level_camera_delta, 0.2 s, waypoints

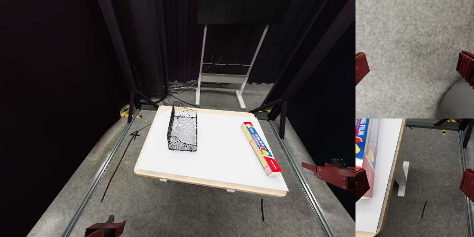R 610 542 229, 3 73 68, 100 0 -4, 92. L -397 972 65, 1 95 31, 100 -2 1, 92. Base. Camera 673, -1 71 70, 100 2 0

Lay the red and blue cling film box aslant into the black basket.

R500500500 L500500500 B509504503
